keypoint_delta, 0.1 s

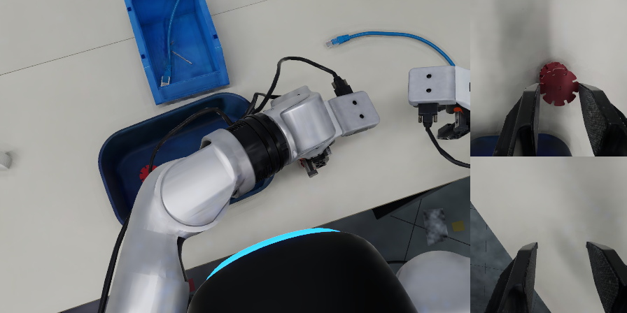R 300 624 247, -10 99 0, 14 1 99, 40. L 116 642 207, 27 96 8, 35 -2 -94, 31. Camera 693, 0 96 30, 100 0 0

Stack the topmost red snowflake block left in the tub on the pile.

R500500500501500505500500496 L499513502498501508502499497
